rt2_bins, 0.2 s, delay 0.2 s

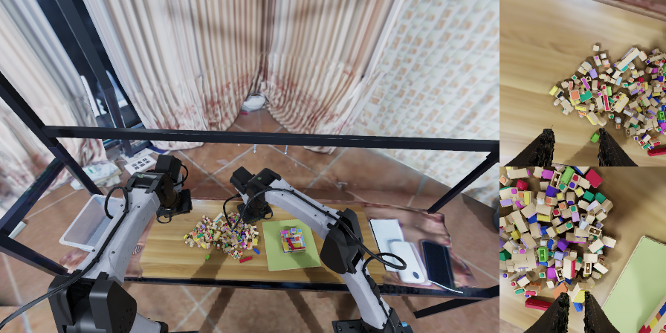R 346 30 114, 8 12 -99, 39 -92 -8, 13. L 350 258 202, 31 -5 -95, 13 -99 9, 31. Camera -48 63 843, 67 -5 -74, -6 -100 1

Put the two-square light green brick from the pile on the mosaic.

0 126 140 116 126 129 132 220 119 143 133 132 128 130 173
